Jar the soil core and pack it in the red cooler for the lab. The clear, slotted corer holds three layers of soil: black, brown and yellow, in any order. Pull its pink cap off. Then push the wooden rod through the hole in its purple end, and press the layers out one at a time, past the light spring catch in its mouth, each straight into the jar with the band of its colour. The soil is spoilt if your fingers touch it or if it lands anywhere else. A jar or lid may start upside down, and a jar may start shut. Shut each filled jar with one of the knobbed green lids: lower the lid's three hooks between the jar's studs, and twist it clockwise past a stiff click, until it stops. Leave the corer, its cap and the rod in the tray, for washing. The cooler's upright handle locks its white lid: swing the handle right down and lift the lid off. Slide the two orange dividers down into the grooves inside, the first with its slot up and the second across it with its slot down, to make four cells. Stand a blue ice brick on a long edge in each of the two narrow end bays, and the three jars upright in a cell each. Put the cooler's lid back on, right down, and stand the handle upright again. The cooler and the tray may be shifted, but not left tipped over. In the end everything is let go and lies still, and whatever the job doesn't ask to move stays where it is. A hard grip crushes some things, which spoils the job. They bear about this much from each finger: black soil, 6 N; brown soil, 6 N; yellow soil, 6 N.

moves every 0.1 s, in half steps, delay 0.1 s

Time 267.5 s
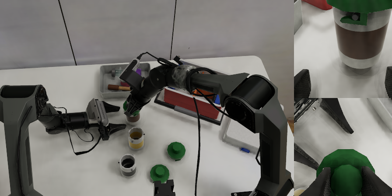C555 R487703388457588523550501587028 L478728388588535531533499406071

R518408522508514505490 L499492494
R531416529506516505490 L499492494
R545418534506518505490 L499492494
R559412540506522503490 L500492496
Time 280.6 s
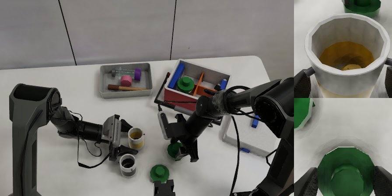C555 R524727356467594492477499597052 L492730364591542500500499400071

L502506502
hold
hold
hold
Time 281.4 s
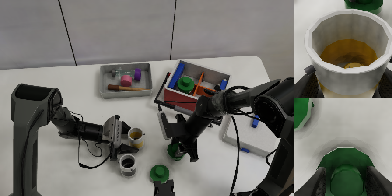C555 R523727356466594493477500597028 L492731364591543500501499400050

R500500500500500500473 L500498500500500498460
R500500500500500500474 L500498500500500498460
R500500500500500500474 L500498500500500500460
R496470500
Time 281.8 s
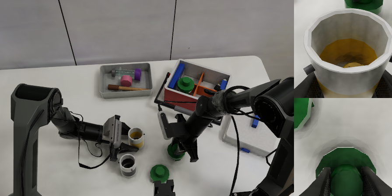C555 R523727356466594493477500597028 L492731364591542500501499400050

R492440501500500502490
R492432503
R477422508503498508490
R465420509503496512490
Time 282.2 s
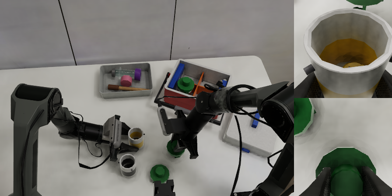C555 R522720356465594493478499597028 L492731364591542500501499400050

R457416510505494515490
R453414512504494516490
R453414512504496516490
R453416512505496515490
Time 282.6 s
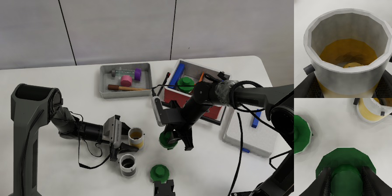C555 R515708358458591494475495597028 L492731364591542500501499400050

R438436514504496516490
R430458516504496516490
R432474516503498514490
R447484513501498510490
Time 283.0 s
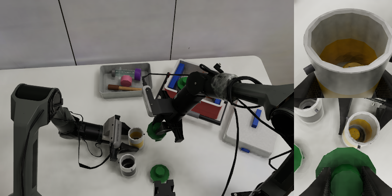C555 R506701360452588495473491596028 L492731364591542500501499400050

R456496514503500508490
R464504517503500508490
R468508515503500508490
R473506513503500506490
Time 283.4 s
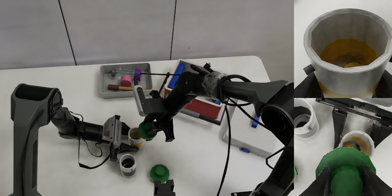C555 R500703361449586494472491596028 L492731364591542500501499400050

R477502514505500507490
R479500512505500507490
R481500512503500506490
R481502512503500506490
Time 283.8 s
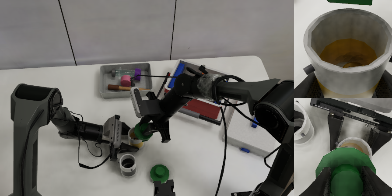C555 R497705362448585494472490595028 L492731364591543500501499400050

R481500512504500504490
R485496511
R489492509
R491490507
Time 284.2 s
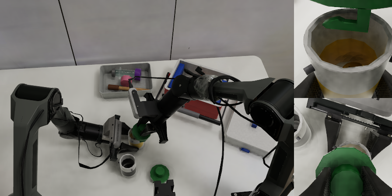C555 R495707362447585494472489595028 L492731364590543500501499400050

R493488507
R493488507
R495490508
R497494506
R498496502
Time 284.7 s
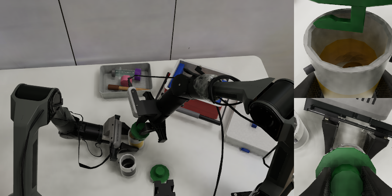C555 R494706363446584495472488595028 L492731364591543500501499400050

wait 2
R498502502
R494508501502500502490
R494514501
R496520498
R501520494
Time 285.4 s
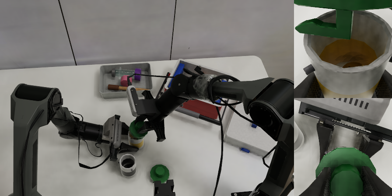C555 R493706364444583497473486595028 L492731364591543500501499400050

R505516492
R505514492
R505512492
R505512492
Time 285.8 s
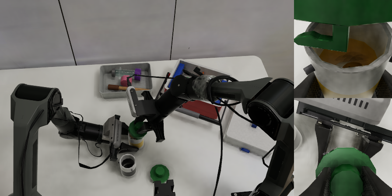C555 R493707364444583497473485595028 L492731364591543500501499400050

R505512492
R505510492
R502506496
R502504498
hold
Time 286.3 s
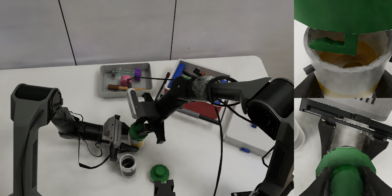C555 R493708363445583496472487595028 L492731364590543500501499400050

hold
R496500502
R492500503
R484500504
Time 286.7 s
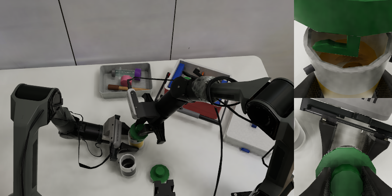C555 R493709363445584495472487595028 L492731364590543500501499400050

R477498506
R475496508500502498490
R477496510501502494490
R481498506497500486490
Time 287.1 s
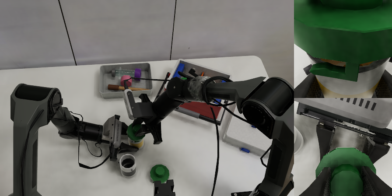C555 R491709364447585495472488595028 L492731365590543501501499400050

R482500504496500478490 L504500498
R488506501494500475490 L504500496
R492510501496500476490 L504500496
R494510499498500484490 L504498496
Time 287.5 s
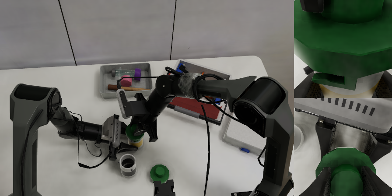C555 R490711364459591493471495595028 L492731365590543501502499400050

R498510500497500486490 L504498496
R502508500497500488490
R502506502499500492490
R500504502
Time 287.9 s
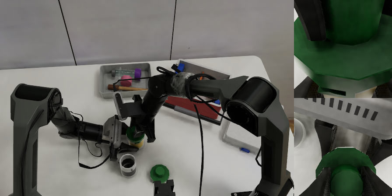C555 R490712364465593491471498596028 L492731364590543500501499400050

hold
hold
hold
hold
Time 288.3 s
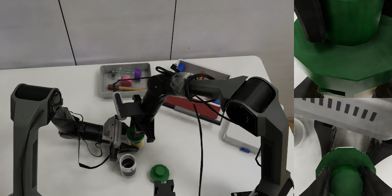C555 R490712364465593491471498596028 L492731364590543500501499400050

hold
hold
hold
hold
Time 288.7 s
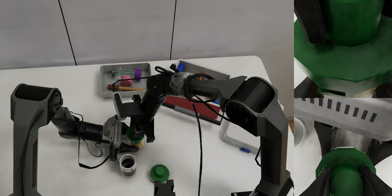C555 R490712364466594491470499596028 L492731364590543500501499400050

R500502502500516500490
R500502504500532500490
R500502504500544500490
R500502504500550502490
R500502504500550502490
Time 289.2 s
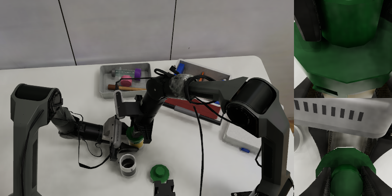C555 R490713364466594497489499599028 L492731364590543500501499400050

R500500504500552502490
R500500504500552502490
R502502504500552502490
R502502504500550502490
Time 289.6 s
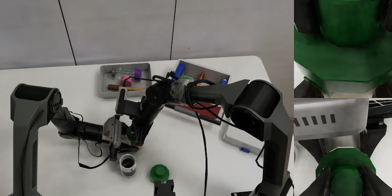C555 R489713364467594505513499599028 L492731364590543500501499400050

R502500504500550504490
R502500502500552504490
R502502502500552502490
R504502502500536502490
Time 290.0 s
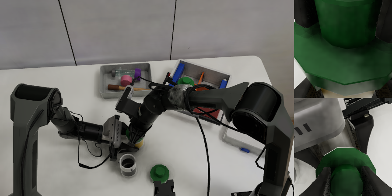C555 R489713365470594515543499590028 L492731364590543501501499400050

R504502502500518502490
R502502502500512504490
R502502502498512504490
R502502502497512506490
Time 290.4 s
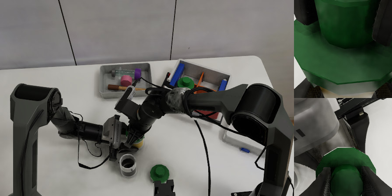C555 R489712364471594518545497589028 L492731364590543500500501400050

R502502502497512506490
R502502502498512504490
R502502502498512504490
R502502502498512504490 L502500500496498498523
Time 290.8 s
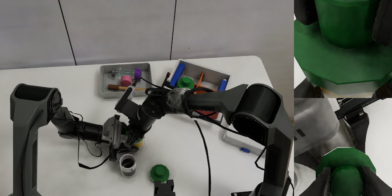C555 R489712364471594518545497589028 L492731364590543500500501400050

R502502502497512506490 L502500500496498498523
R502502502498510504490 L500502500498498500518
R504502502 L496508504
R504502500 L494510503
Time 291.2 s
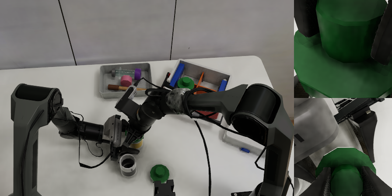C555 R489712365471594519549498587028 L493729364591541500501497400071

R504502500 L494510501
R504502500 L494510501
R504502500 L474498502
R504502500 L456488500
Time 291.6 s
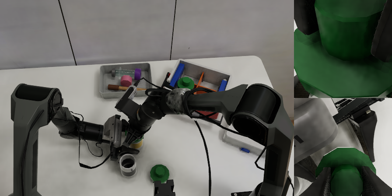C555 R489712365471594519550498587028 L492730364591542501501499400071

R506472501 L444478499
R510442503 L444476497
R510436503 L458480494
R524422518500506502490 L479484492
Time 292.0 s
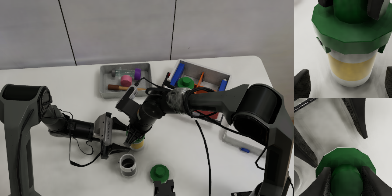C555 R491710364473595517550498587028 L483727365590543502502501400071

R537416532502508504490 L493490491
R547418537502510504490 L499492490
R553422539504512504490 L501492492
R554424541504512504490 L501492492
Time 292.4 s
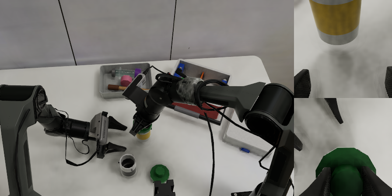C555 R497702369474595519555499584028 L482727365590543502502500400071

R556426541504512502490 L501492494
R558428542502512502490 L501496494
R560428542502512502490 L500498496
R561430540504512504490
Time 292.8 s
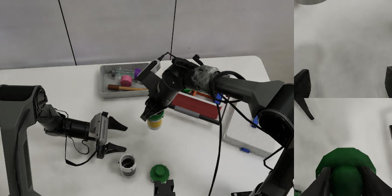C555 R507693377476595521562498578028 L482726364591542501501499400071

R564434542504512504490
R566438542504512502490
R566442542504512502490
R568448545504512502490
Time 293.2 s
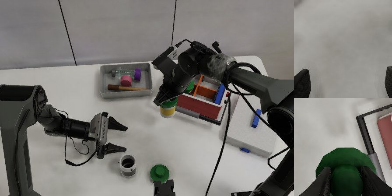C555 R518687384479595523569498572028 L482726364591542501501499400071

R570456545504512502490
R568460545504512502490
R570466545504512502490
R570472545506512503490
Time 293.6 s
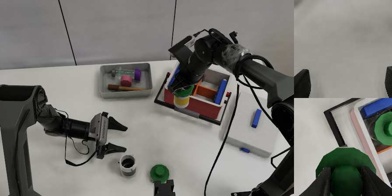C555 R529685391481595525574498567028 L482726364591542501501499400071

R570478545506512503490
R568482547504510502490
R564484546504510502490
R554488541504508502490
